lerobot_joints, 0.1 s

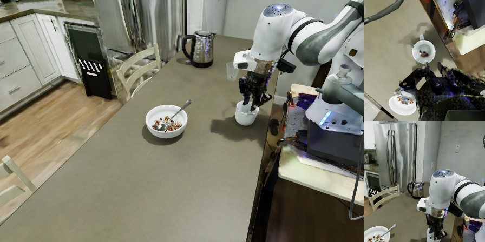R joints 21 -17 20 -157 -1 140 -15, 300 225 123, 3 -12 -99, -83 55 -9, 34. Camera 264 915 620, 31 -68 -67, -91 -41 0
{"j1.pos": 21.1, "j2.pos": -16.6, "j3.pos": 19.6, "j4.pos": -157.5, "j5.pos": -0.8, "j6.pos": 140.4, "j7.pos": -15.1, "grip.pos": 38}

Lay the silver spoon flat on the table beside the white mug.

{"j1.pos": 18.7, "j2.pos": -6.2, "j3.pos": 19.4, "j4.pos": -145.1, "j5.pos": -5.9, "j6.pos": 134.5, "j7.pos": -15.2, "grip.pos": 39}
